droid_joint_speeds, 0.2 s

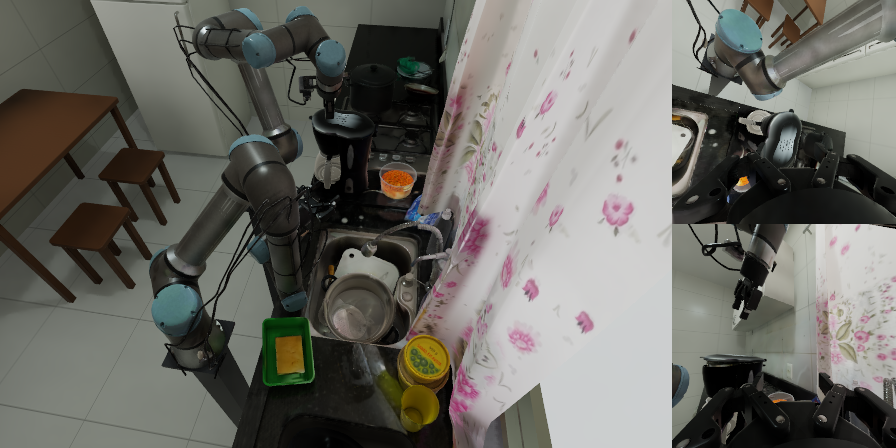R joints 124 -45 136 -281 -70 184, 311 167 313, 58 79 17, 81 -59 0, 88. L joints 52 -114 99 -42 -67 -59, 270 396 489, -15 61 -78, -19 76 63, 81. Camera 470 -701 1150, -10 65 -75, 99 15 0

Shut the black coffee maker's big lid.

[0.00, 0.00, 0.00, 0.00, 0.00, 0.00, 0.00, 0.01, 0.00, 0.01, -0.01, 0.00, 0.00, 0.00]
